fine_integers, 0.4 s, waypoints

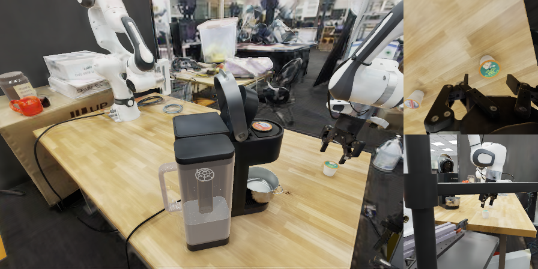R 428 -151 75, 7 20 -98, -94 35 1, 78. Camera 259 589 527, 69 -53 -50, -62 -78 -3
42841,-15071,7455,-16864,24383,1888,7823

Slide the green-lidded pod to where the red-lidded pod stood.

41884,-14687,4555,-16870,24408,1928,7807
